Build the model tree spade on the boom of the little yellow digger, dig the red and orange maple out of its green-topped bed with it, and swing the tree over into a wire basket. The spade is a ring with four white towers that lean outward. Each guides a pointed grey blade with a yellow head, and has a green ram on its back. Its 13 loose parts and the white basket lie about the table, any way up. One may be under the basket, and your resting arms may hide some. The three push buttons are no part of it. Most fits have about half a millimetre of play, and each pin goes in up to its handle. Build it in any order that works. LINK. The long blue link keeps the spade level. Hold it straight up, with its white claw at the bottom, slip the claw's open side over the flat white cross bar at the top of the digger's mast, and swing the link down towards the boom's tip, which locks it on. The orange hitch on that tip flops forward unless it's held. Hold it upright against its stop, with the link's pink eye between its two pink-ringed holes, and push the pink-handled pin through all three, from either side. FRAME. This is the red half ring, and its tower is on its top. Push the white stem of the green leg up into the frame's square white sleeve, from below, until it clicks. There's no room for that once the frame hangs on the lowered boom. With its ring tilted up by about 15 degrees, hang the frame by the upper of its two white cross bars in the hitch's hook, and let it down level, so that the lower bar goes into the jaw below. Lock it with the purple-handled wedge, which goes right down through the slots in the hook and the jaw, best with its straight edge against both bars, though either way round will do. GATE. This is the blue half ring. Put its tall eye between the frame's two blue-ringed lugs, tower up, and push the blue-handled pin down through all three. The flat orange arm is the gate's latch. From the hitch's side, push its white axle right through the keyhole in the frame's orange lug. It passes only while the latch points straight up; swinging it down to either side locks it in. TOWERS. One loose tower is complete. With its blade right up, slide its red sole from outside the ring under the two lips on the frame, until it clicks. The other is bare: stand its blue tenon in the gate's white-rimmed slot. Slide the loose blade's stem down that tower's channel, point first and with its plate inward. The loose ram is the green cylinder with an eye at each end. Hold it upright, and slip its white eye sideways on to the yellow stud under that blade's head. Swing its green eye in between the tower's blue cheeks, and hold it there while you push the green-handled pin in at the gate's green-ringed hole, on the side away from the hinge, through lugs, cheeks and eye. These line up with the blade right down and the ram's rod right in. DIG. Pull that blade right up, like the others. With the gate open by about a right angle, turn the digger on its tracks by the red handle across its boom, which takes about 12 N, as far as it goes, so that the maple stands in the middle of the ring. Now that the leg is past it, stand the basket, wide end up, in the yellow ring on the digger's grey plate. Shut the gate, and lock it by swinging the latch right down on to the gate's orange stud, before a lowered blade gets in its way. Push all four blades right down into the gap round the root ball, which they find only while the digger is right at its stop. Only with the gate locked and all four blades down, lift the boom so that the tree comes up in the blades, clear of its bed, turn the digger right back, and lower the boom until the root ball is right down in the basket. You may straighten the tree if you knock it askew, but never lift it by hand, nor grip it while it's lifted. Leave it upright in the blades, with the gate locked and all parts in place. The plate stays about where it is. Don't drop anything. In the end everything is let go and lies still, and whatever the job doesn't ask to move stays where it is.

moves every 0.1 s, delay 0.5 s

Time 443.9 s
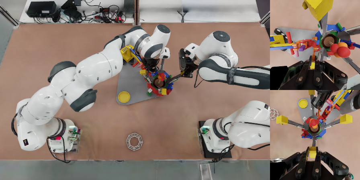C570 R570705352485599501506500600026e643591262 L515720364487599490568501427011e430632303

R492500511501499503490 L502500495
R494500510 L502500495
R496501509 L502500495
R498501506 L502499495
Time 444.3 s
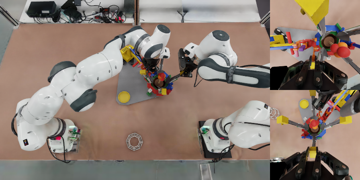C570 R569705353484599501504500600026e642591263 L515720364487599490568501427011e430632303

R500502503 L501500495
R501501503 L501500495
R501500502 L501500495
R501500502 L501500495
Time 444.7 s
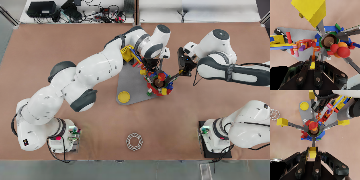C570 R567705355482598501503500600027e641591264 L516720364487599490568501427011e430632303

R501500502 L504500500500500498490
R501500502 L507500505501500496490
R501500502 L511501510503499494490
R501501502 L514501515505499492490
R501501502 L518503518507499490490
R501501502 L519504520508499489490
R501501502 L517506518508500489490
L514507516508500489490
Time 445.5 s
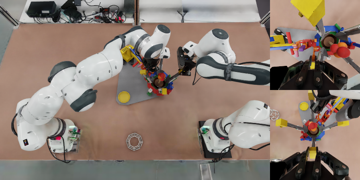C570 R567705355482598501503500600026e641590265 L516720364487599490568501427011e430632303

L512508514508500490490
L510509512508500490490
L508510511507500491490
L507511510507501492490
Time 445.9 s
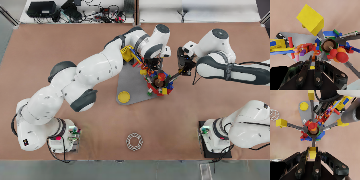C570 R567705355482598501503500600026e641590265 L521721369495600496569501427011e430632303

L503509506505501494490
L502509505504501495490
L501509504503501496490
L500509503503501496490
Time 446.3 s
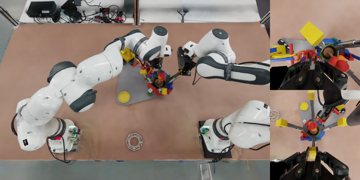C570 R567705355482598501503500600026e641590265 L526723374504600504569501428011e430631302

L500508503502501496490
L500509503502501497490
L500510503502501497490
L501511503502501497490
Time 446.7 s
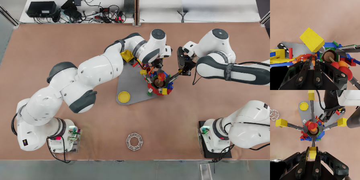C570 R567705355482598501503500600026e641590265 L528725377508599509569501428011e430631301

L501511503501501497490
L500510502
L499509502
L499509501
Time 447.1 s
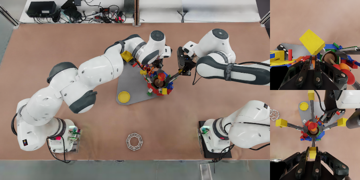C570 R567705355482598501503500600026e641590265 L529726378510599511569501428011e430631301

L499509501
L499509501
L499508501
L499508501
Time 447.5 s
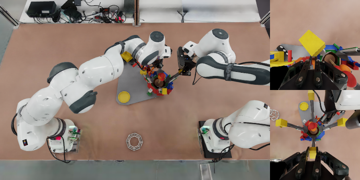C570 R567705355482598501503500600026e641590265 L530727378511599512569501428011e430631301

L498508501
L500509502502501496490
L502509504504501495490
L503508504505501493490
L502506503505501493490
L501504502505501493490
L499502500505501494490
L498499499504501494490
L497498499504501494490
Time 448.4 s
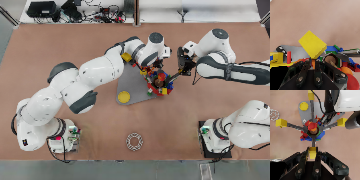C570 R567705355482598501503500600026e641590265 L531729380515598515570501428011e430631301

L496497498503501496490
L495495498502502497490
L495495497
L495495497
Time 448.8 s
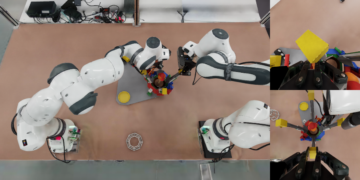C570 R567705355482598501503500600026e641590265 L533731381520596520570500428011e430630300

L495495497
L495495497
L495495497
L495495498
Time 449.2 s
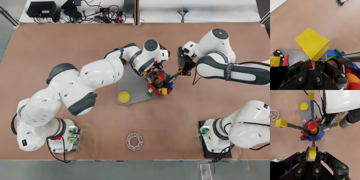C570 R567705355482598501503500600026e641590265 L533732381523595522570500429011e430629299

L495496498
L495497498
L496498498
L497499499
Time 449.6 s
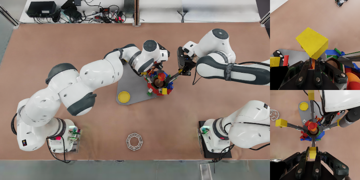C570 R567705355482598501503500600026e641590265 L533732381524594523569499428011e430629299

L497501499
L498501500
L498501500
L498501500
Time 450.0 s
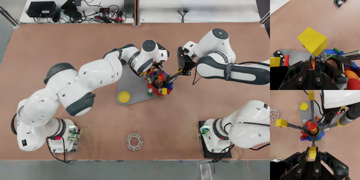C570 R567705355482598501503500600026e641590265 L532730381525594523569499427011e429627298

L498501500
L498501500
L499502500
L499502500
L499503500
R501500502 L499503500
R501500502 L499503500
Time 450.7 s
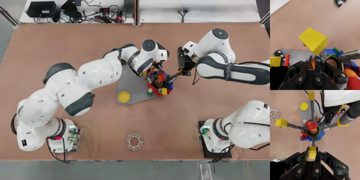C570 R567705355482598501503500600026e641590265 L532730380525594522569499427011e429627298

R501500502 L500503501
R501500502 L499502500
R501500502 L498501500
R501500502 L498501500
R502500502 L499501500
R502500502 L499501500500500500514
R502500502 L499501500500500500507
R502500502 L499501500500500500507
R502500502 L501498502
R501500502 L503496504
R501500502 L504495504
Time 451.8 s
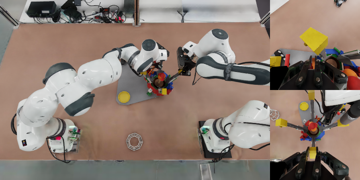C570 R566705355482598501503500600026e641590265 L532730380524594522569499427011e429627298

R501500502 L504495504
R501500502 L503496503
R501500502 L502498503
R502500502
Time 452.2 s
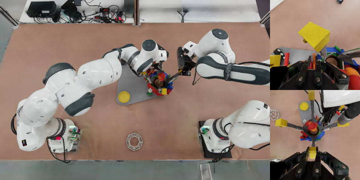C570 R566705355482598501503500600026e641590265 L530731379523595521569499427018e429627298

R502500502
R501500502
R501500502
R501500502
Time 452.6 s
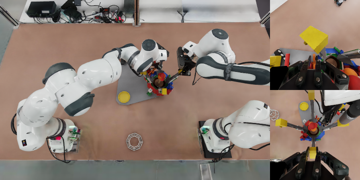C570 R566705355482598501503500600026e641590265 L532730380524595522569499427018e428627298

R502500502
R502500502
R501500502
R501500502
R501500502
R502500502 L498496497498500503482
R502500502 L496492495496500505482
R501500502 L493487492493500508484
R501500502 L492482492491500509500
R501500502 L490478492490500511500
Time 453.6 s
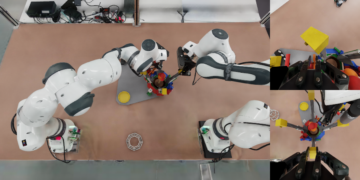C570 R566705355482598501503500600026e641590265 L531730380524594522569499427018e428626298

R502500502 L489476492490500512500
R502500502 L491470495492500510500
R501500502 L494465499495500508500
R501500501 L491456499497500504500
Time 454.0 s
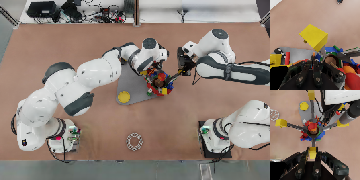C570 R566705355482598501503500600026e641590265 L530728378520597517569498427000e428626299

R501500501 L487448496498500501500
R502500501 L474441485498501496500
R502500501 L462436475498502493500
R502500501 L450441464497503490500
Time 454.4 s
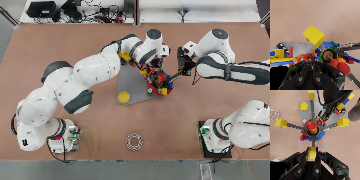C570 R566705355482598501503500600026e641590265 L526720375511599507568497427000e426625300

R502500501 L445448454497504488500
R502500501 L448462450497504488500
R502500501 L453473449496503488500
R502500501 L465490454496503488500
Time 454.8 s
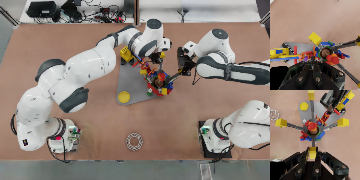C570 R566705355482598501503500600026e641590265 L524705375515599505568494427000e420618298

R502500501 L475503459496503487500
R502500501 L488515469497502490500
R502500501 L498522478498501493500
R502500501 L506522486498500496500
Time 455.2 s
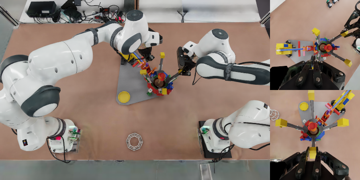C570 R566705355482598501503500600026e641590265 L510690366526597503564485425000e403602292

R502500501 L511519492499500497500
R502500501 L512511496
R502500501 L511506499
R502500501 L510502500
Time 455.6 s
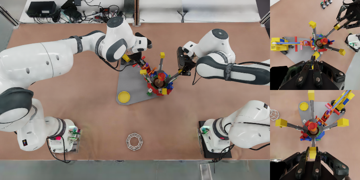C570 R566705355482598501503500600026e641590265 L503693358535594500560477423000e392596288

R502500501 L510500500
R502500501 L510499500
R502500501 L510499500
R502500501 L509500500
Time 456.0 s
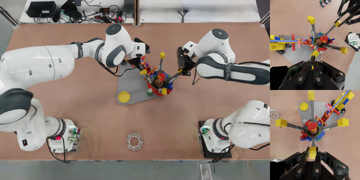C570 R566705355482598501503500600026e641590265 L503697356536593499559477423000e391596287

R502500501 L507500501
R502500501 L506500502
R502500501 L504500502
R502500501 L502500502
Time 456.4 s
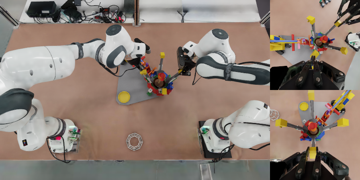C570 R566705355482598501503500600026e641590265 L504697355537593499559476423000e392596287

R502500501
R502500501
R502500501 L498499499
R502500501 L498499499
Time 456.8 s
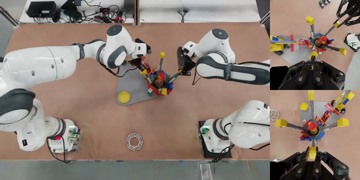C570 R566705355482598501503500600026e641590265 L505697355538593499559475424000e393596288

R502500501 L498499499
R502500501 L498499499
R502500501 L498499499
R502500501 L498499499
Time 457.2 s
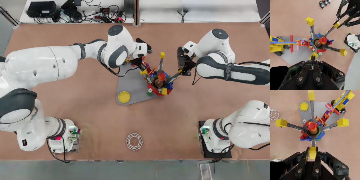C570 R566705355482598501503500600026e641590265 L506698356538593499559475424000e393597288

R502500501 L498499499
R502500501 L498499499
R502500501 L498499499
R502500501 L498499499
R502500501 L498499499
R502500501 L498499499
R500501500 L499502499
R499503499 L501506499
R498506499 L502509499
R496509499 L504513499
R495512500 L505516499
R495514500 L507518500
R494515500 L508519501
R494516500 L510519502
R493517500 L511519503
R493518500 L511518503
R492519500 L511519503
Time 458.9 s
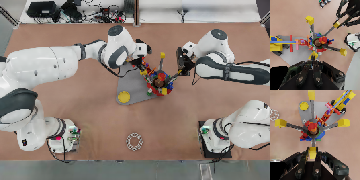C570 R566706355482598500503500600026e640590266 L506699355537593498559474424000e394597288

R492519500 L512519503
R493518500 L512520503
R493517500 L512521503
R493517500 L512521503
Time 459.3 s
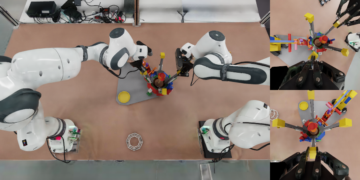C570 R565709355482598500503500600026e638590268 L507703354537593498559474424000e396598288

R493516500 L512521503
R493516500 L513521504
R493516500 L513521504
R493516499 L513521504
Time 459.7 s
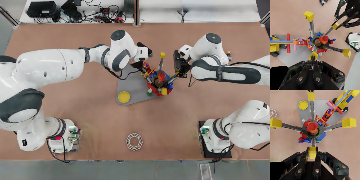C570 R563713355482598500503500600027e635590270 L508706354537593498559474424000e398599289

R493516498500500500490 L513520504
R494516497 L513520504
R495516497500499499490 L512520504
R495515496 L512521504501499500500
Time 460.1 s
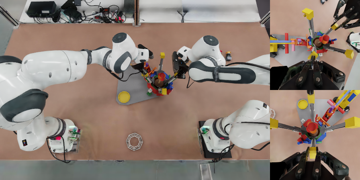C570 R562716355482598500503500600027e633590272 L509709354537593498559474424000e400600289

R496515495499499498490 L511521503
R496515495 L510518503
R496515495 L509517503
R496514495 L509517503501500501500
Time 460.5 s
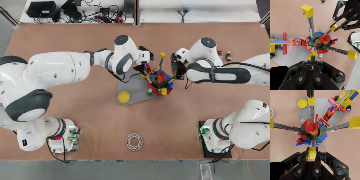C570 R561719355482598500503500600027e631590274 L511713354537593498559474424000e403601290

R496514495 L508516503
R496514496 L508517503
R496514496 L508520502
R496514496 L509520502
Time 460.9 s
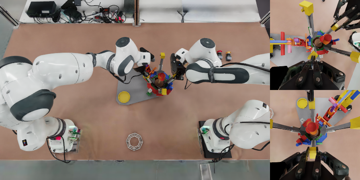C570 R561719355482598500503500600027e630590274 L512716353537593498560475424000e404602290

R496514496 L508520502
R496514496 L508520502
R496514496 L508520502
R496514496 L508520502
R496514496 L508520502
R496514496 L508520502
R496514496 L508520502
R496514496 L508520502
R497509497500500499514 L505513502
R499504498500500500514 L502505501
R500496499500500500514 L498495500
R503488498499500500508 L494486499500500501500
R507478496496500499500 L494478493503502502500
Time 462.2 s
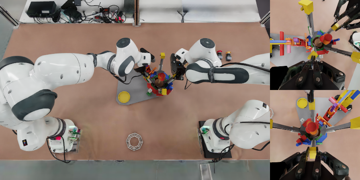C570 R561720355483598500503501600026e630590275 L512717353537593498560475424000e405603291

R510470497495500499500 L493472487506505503500
R510462509491500501500 L497468475513509506500
R510457520487500503500 L501469462519512509500
R508455532481499504460 L509468447524517512500
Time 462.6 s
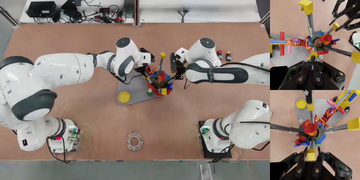C570 R560719357481598503503498600040e630590275 L512716353537593498559474424000e404602290

R503456541478498504460 L516466438528520513500
R488465547477497499461 L528469438528524517500
R474475550478496493476 L538472443526525521500
R460487545480495486490 L546479459522523523500
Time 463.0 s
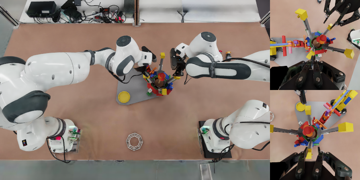C570 R559710362480598499504502600040e630590276 L512707349534594503552484416000e400599287

R452496541482494482500 L556485473520521524500
R456501532485495482500 L557495486517517521500
R463501525487497483500 L556504494515515519500
R478504513489499487500 L545514504512511514500
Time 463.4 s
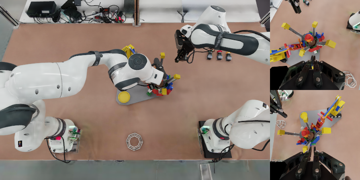C570 R559695376474595482503520598000e622593285 L518697328522595520529514405000e399598280

R490505504491501490500 L535519511510507509500
R502506496493502494500 L523520515508504505500
R509505489493503496500 L514518517506502503500
R512499486494504498500 L508511516505502502500
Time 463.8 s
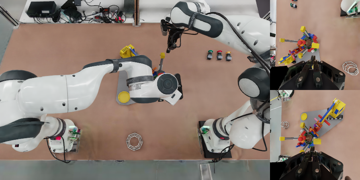C570 R543695389489595469500531595000e601603302 L529691316507595531505530405000e409603275

R513494486494504499500 L506504514505501501500
R513492487494504499500 L507500511505501500500
R512492486494504499500 L507500509505501500500
R512492486494504499500 L507500507505501500500
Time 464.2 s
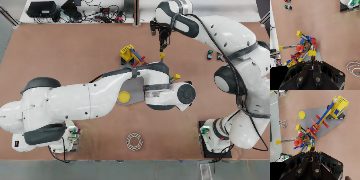C570 R538700392497594467500533594000e592611310 L536698316501594534497534406000e419610274

R512492486494503499500 L506501507505501500500
R510492487495503499500 L506502506504501500500
R508492490497502500500 L506503503
R504493492 L505503501
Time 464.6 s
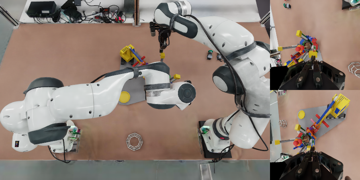C570 R538701392497594466500534594000e591612310 L536698318501594534497534406000e421612274

R502496494 L503502500
R501500495
R501502498
R501503500
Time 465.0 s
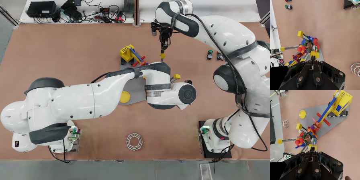C570 R540700390497593462503538593000e593611310 L537698320501593538495538408000e421612274

R501503502
R500502503
R500502504
R500501504
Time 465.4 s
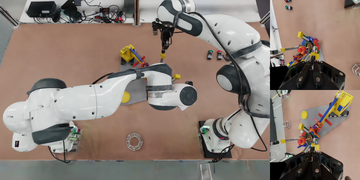C570 R541698388496592461503539592000e594610310 L538699320501592539495539408000e422613274

R500501504
R500501503 L498499499
R500501502 L498499499
R501501502 L498499499
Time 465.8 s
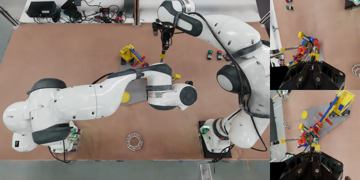C570 R541699388496592461503539592000e594610309 L538699320501592539496539408000e422613274

R501501501 L498499499
L498499499
L498499500
hold
L498500500
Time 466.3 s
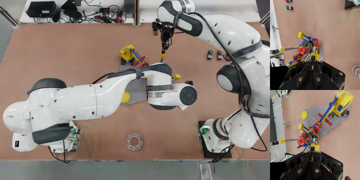C570 R541699388496592462503538592000e594610309 L538699320501592538496538408000e422613274

L498501500
hold
hold
hold
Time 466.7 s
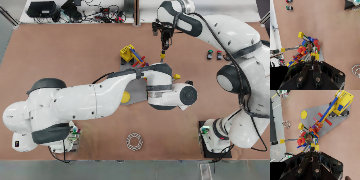C570 R541699388496592462503538592000e594610309 L538698320502592538496538408000e422613274

hold
hold
R500505499 L501503501
R500508498 L501507503
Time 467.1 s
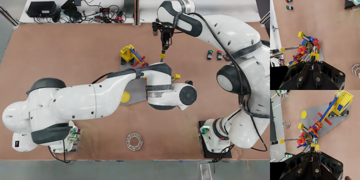C570 R541699389496593462503538593000e594610309 L538699320501592538496538408000e422613275

R499511497 L501510504
R499513496 L501513505
R499513495 L501514506
R499513494 L502514506
R499513494 L503515507
R499513493 L503516507
R500513493 L503518508
